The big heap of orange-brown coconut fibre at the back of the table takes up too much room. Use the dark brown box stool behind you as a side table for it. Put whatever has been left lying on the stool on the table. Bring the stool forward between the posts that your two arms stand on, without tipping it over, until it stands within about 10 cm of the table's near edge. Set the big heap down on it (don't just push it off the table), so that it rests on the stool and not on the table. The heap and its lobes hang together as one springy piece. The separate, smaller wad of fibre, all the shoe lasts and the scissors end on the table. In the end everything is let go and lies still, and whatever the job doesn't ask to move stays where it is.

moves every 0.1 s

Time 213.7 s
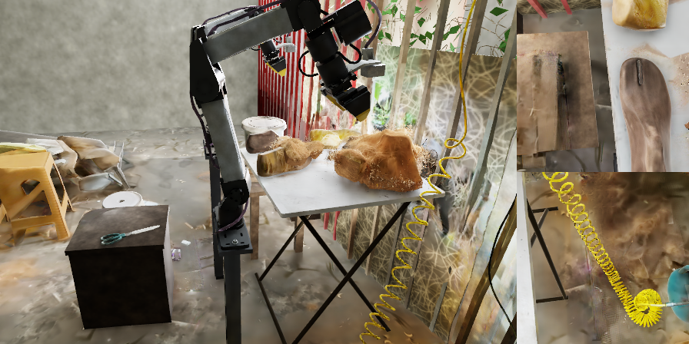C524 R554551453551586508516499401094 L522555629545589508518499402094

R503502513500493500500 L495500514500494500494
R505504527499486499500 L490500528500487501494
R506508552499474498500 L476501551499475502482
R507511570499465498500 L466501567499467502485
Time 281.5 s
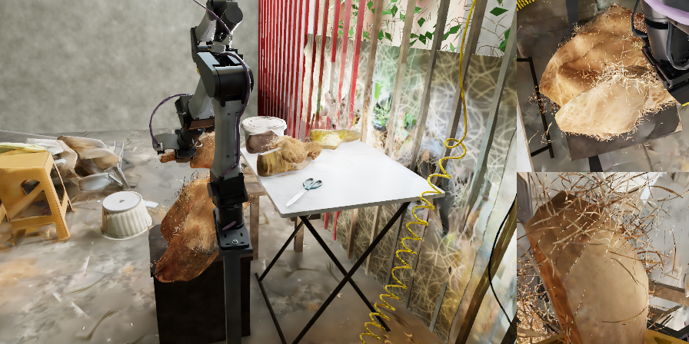C524 R432609538460569560482430569024 L468548546492587451401488495094

R513500548500538502490
R516501544500539502490
R519504541499539502490
R522507535498539501490
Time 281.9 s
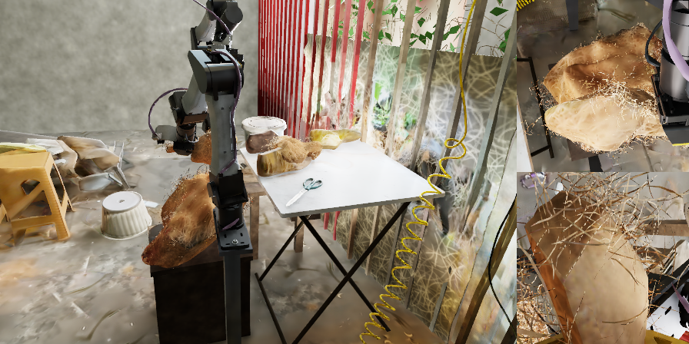C524 R435607553481568571508429570024 L468548546492587451401488495094

R524511530497538501490
R525515523497536500490
R525518518497534500490
R523521512497530499490
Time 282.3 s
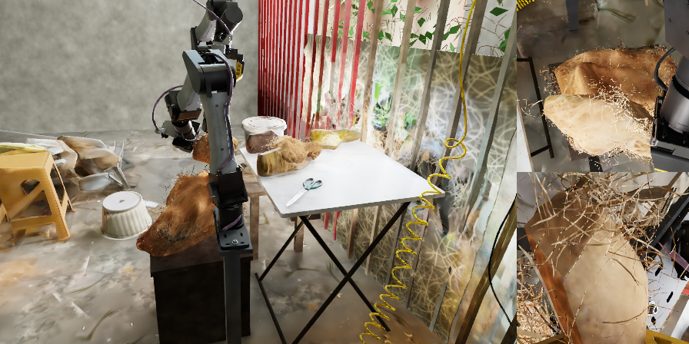C524 R439609562502569572532431565024 L468548546492587451401488495094

R522523509497527498490
R519526505497521498490
R516528502498517498490
R512530499498512497490
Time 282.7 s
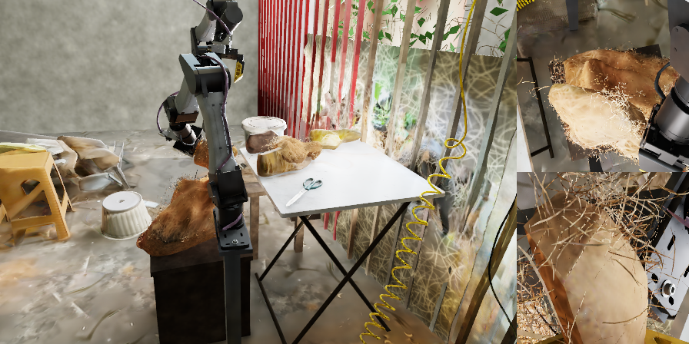C524 R443615564513571569543433560024 L468548546492587451401488495094

R509530499499508497490
R508529499500506497490
R507527500501505498490
R507527498501504498490
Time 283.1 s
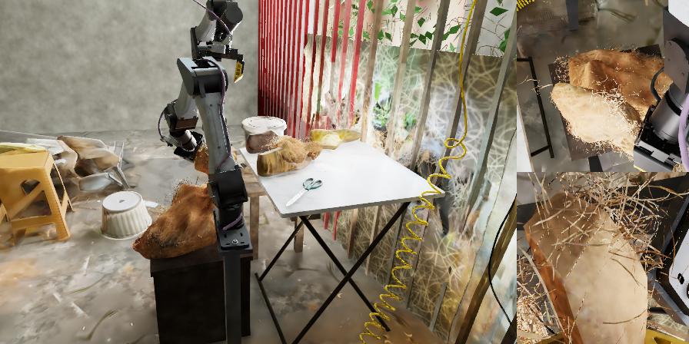C524 R443621565515571569545433559024 L468548546492587451401488495094

R508528496500504497490
R507523495499503497490
R508518496499503497490
R508514496500503497490
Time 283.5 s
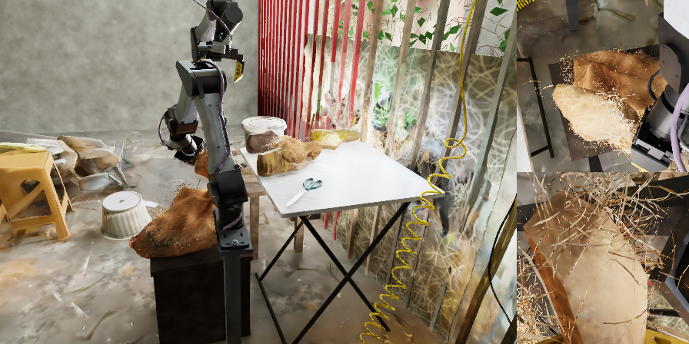C524 R443624565515571569545433559024 L468548546492587451401488495094

R507514495499503497490
R507514494499503497490
R508515493498503496490
R508514494498503497490
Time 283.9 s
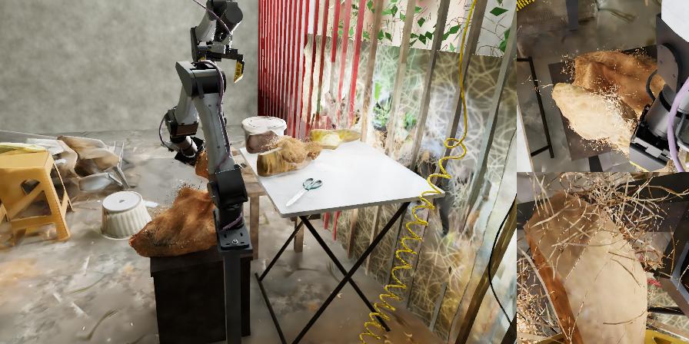C524 R444625564517571569545432558023 L468548546492587451401488495094

R506509496499502498490
R503504498
hold
R499499501
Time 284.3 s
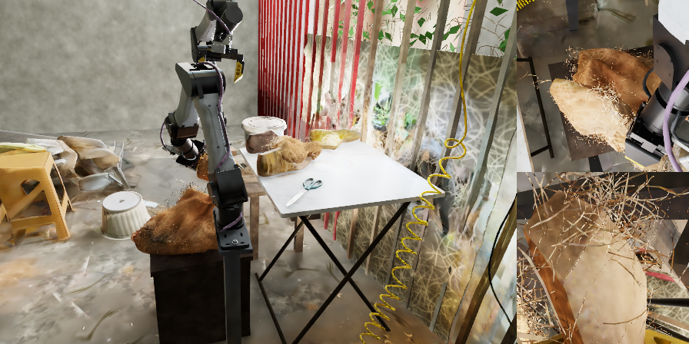C524 R445627563519571568545432558023 L468548546492587451401488495094

R499499501
hold
hold
hold
R495505495497495502490
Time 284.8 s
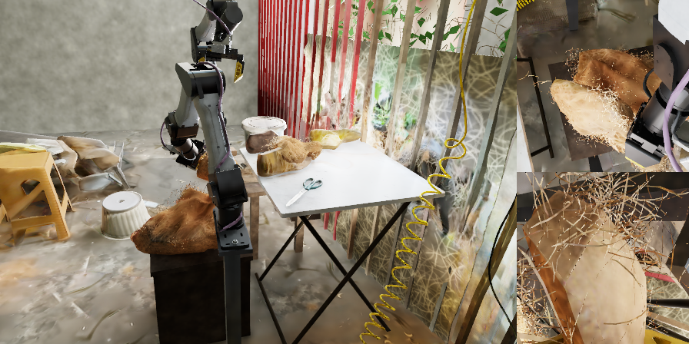C524 R445627564519571568545432558023 L468548546492587451401488495094

R491510489494490505490
R483516479490480507490
R475516472488471509490
R470511469488465510490
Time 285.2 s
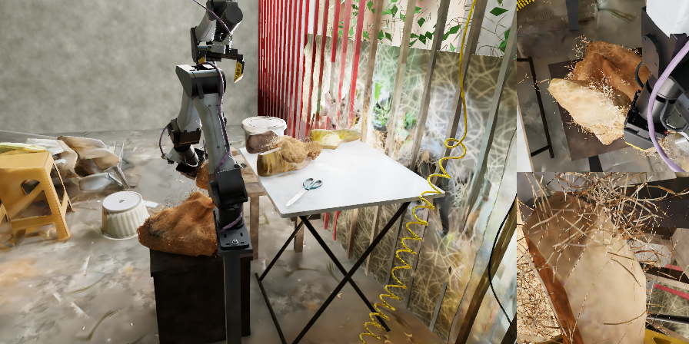C524 R443635556506579561538442572023 L468548546492587451401488495094

R466504469489462511490
R467501468490462510490
R469503466490462509490
R475507463492466507490
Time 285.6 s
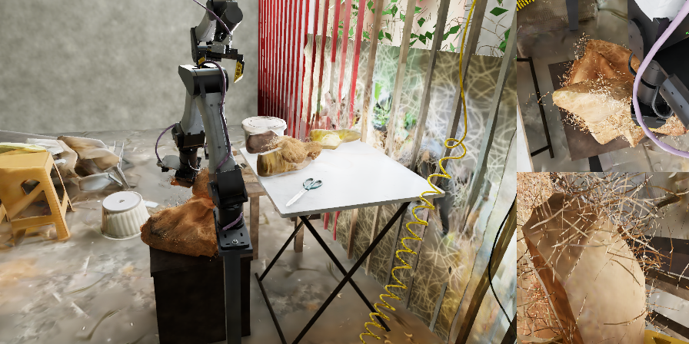C524 R436640546482585549516454587023 L468548546492587451401488495094

R479510461494469506490
R483513459497472505490
R484513460498474505490
R486515463501479505490
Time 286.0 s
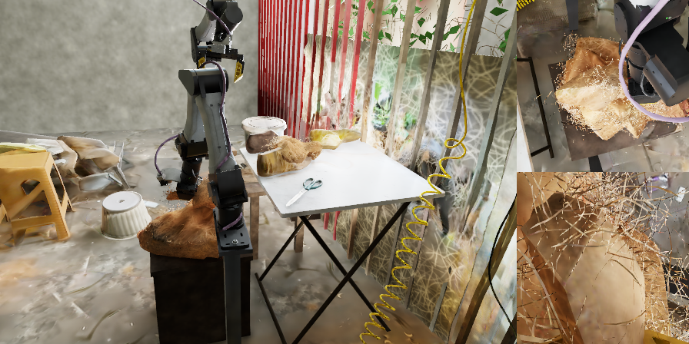C524 R435647533471588538497460591023 L468548546492587451401488495094

R485517465502482505490
R486521465504487505490
R487524467505491505490
R488523468507495505490
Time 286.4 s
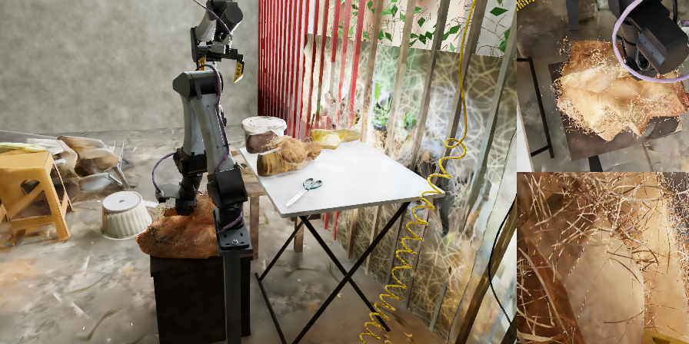C524 R434656520467588535488459590023 L468548546492587451401488495094

R488521472509498505490
R489516477511501505490
R492515477509502504490
R494514477504501503490
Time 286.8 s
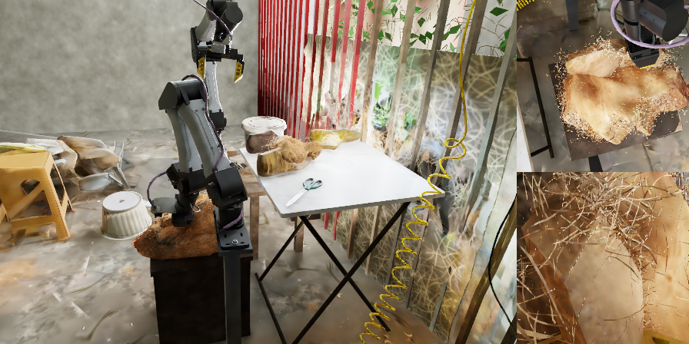C524 R432660515466580549489445583023 L468548546492587451401488495094

R495513478500500503490
R496511481496499503540
R498510482493498502540
R498508484492498502539
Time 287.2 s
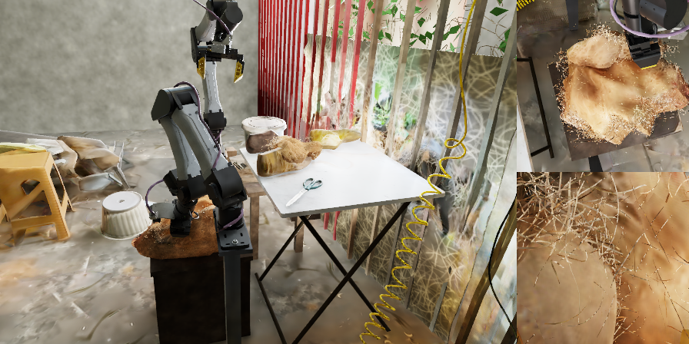C524 R432662512466579552492443582062 L468548546492587451401488495094

R498505489495498501510
R498504490496497501505
R498504490496497500500
R499504491496497500500
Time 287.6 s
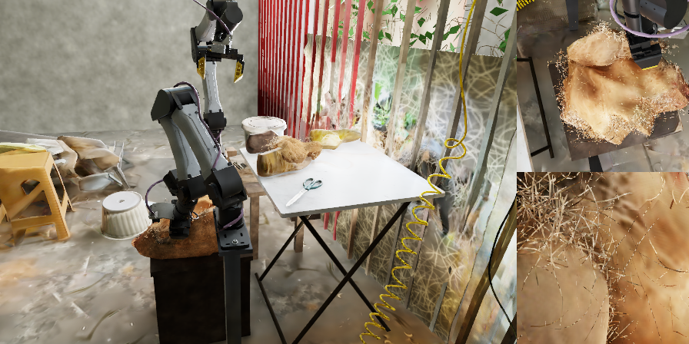C524 R431663511464579550492444583069 L468548546492587451401488495094

R499503494497498500500
R501503496
R501502497
R502506492493500499500
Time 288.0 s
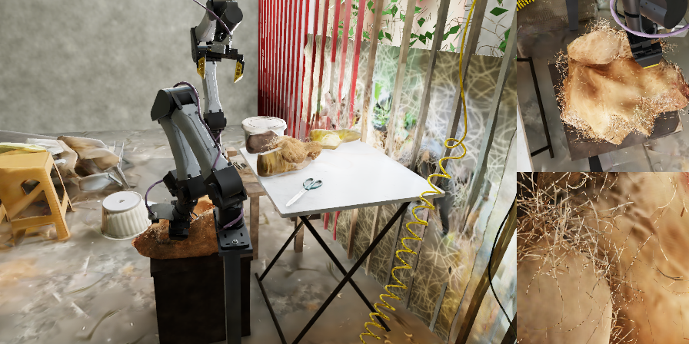C524 R431663510463580547491446584069 L468548546492587451401488495094

R502510487487500499500
R501514480480500499500
R499514477476501500500
R497506477476501501500
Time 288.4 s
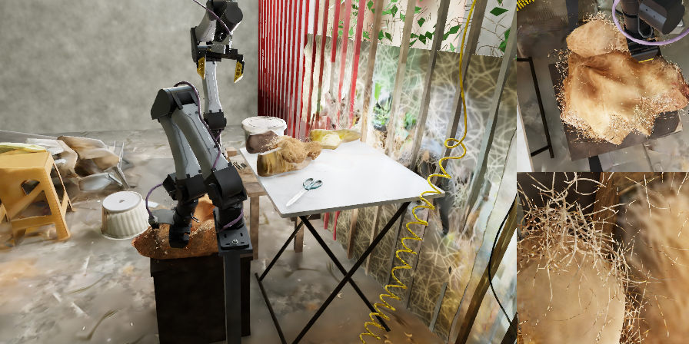C524 R432669503465589530489464593069 L468548546492587451401488495094

R498500475477501501500
R499482477484501501500
R499467480490501501500
R499448489497501501500
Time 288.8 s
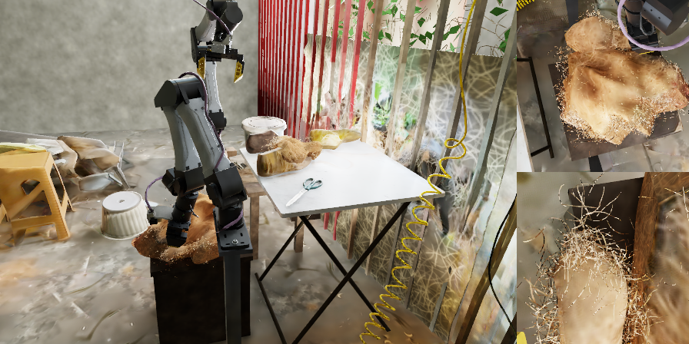C524 R431663497464592518490477597069 L468548546492587451401488495094

R500439494
R503433499503501499500
R508433499505501497500
R511440498506501494500
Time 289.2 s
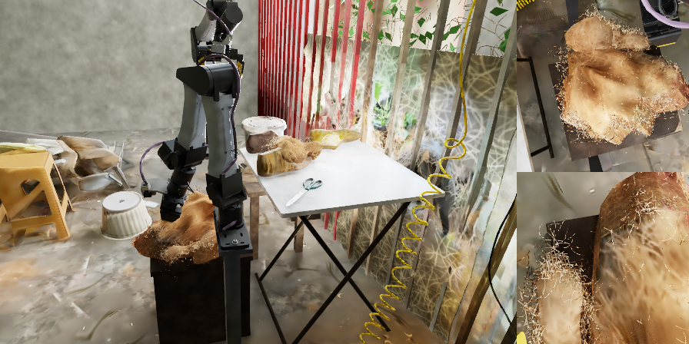C524 R428639498458587525492469595069 L468548546492587451401488495094

R512446500506501493500
R512457502505502492500
R511464503505502493500
R510475502504501494500
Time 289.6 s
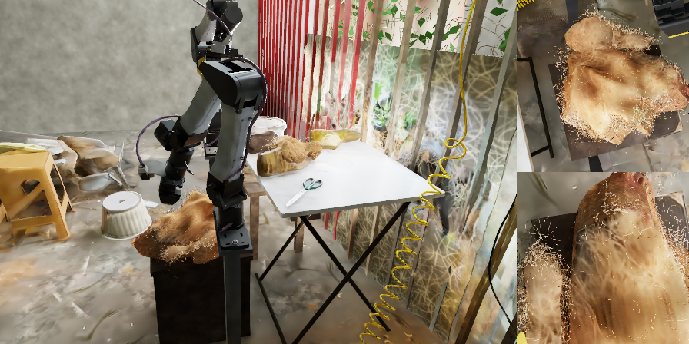C524 R430626499461587530491464593069 L468548546492587451401488495094

R508480503504501495500
R505486504503501497500
R501487506504500498500
R498488507504500500500
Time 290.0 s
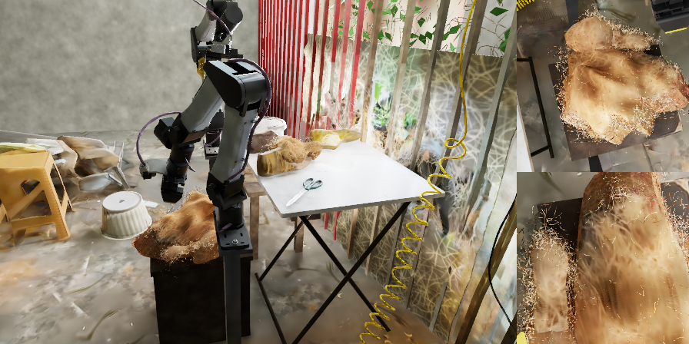C524 R432625497465589529490466593069 L468548546492587451401488495094

R497487508505500501500
R496486509505500501500
R496486509505500502500
R496488508505500502500
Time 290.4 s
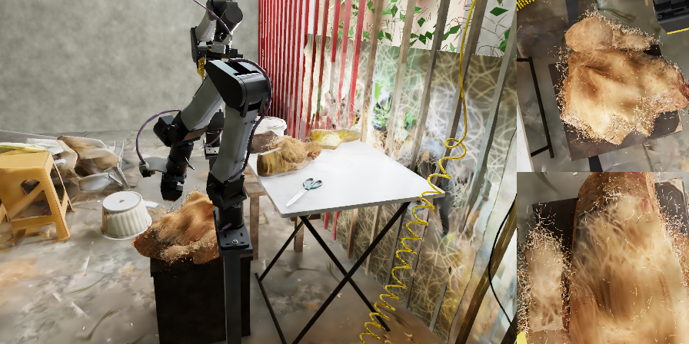C524 R432623499465588531491464593069 L468548546492587451401488495094

R498492505503500501500
R499497503
hold
hold
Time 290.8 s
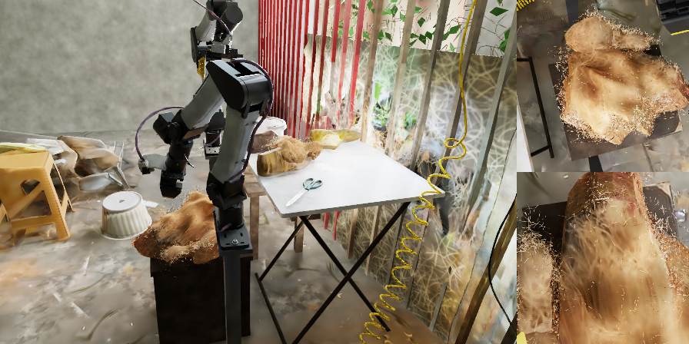C524 R431621500464587533491462592069 L468548546492587451401488495094

hold
hold
hold
hold
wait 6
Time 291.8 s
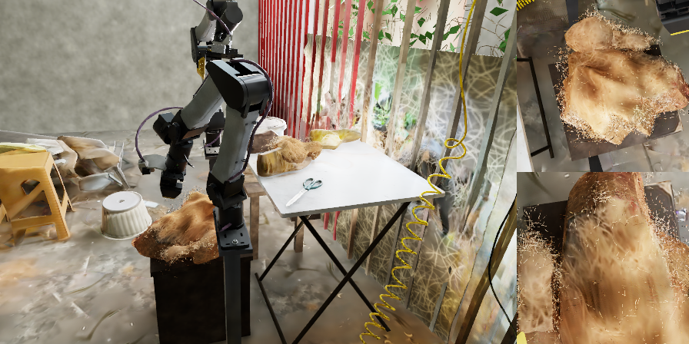C524 R431621500465588533491462592069 L468548546492587451401488495094

hold
hold
hold
hold
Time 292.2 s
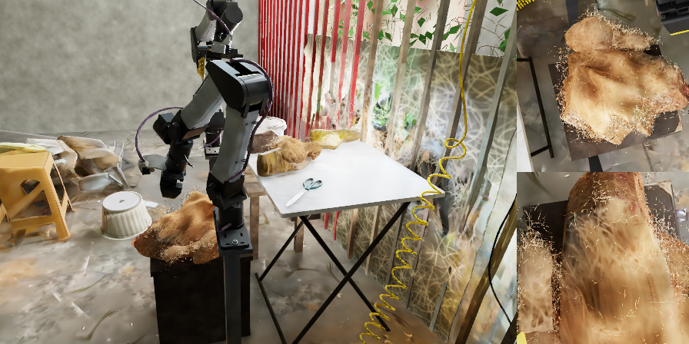C524 R431621500465588533491462592069 L468548546492587451401488495094

hold
hold
hold
hold
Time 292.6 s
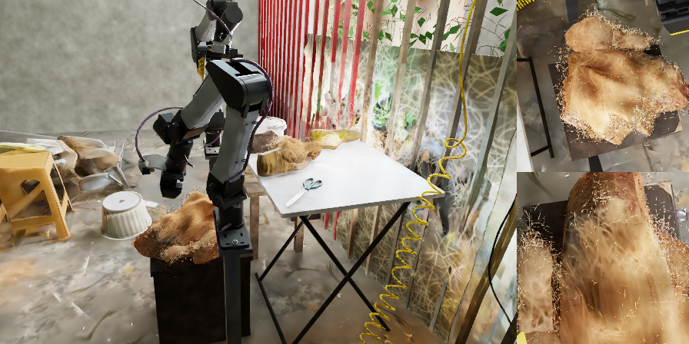C524 R431621500465588533491462592069 L468548546492587451401488495094

done
